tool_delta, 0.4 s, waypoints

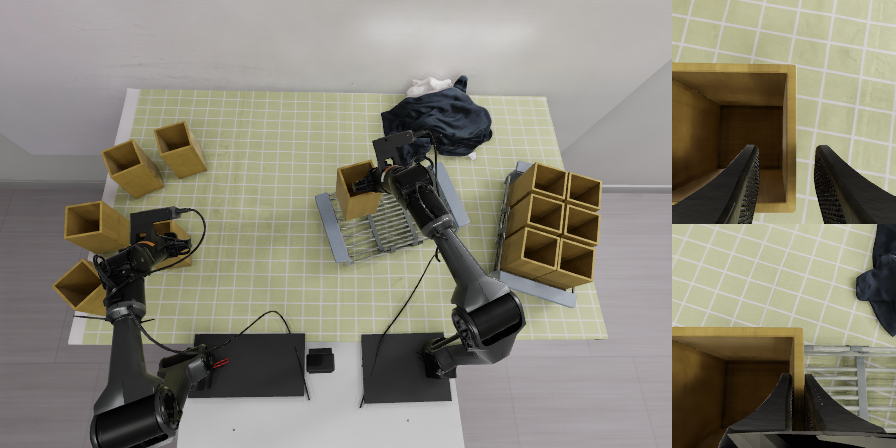R 125 767 408, -16 84 51, 95 -1 30, 6. L -365 828 258, -9 87 49, 99 0 17, 29. Camera 982, 4 94 35, 100 -4 0

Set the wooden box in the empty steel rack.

R491493519500500500494 L502502537499501500501
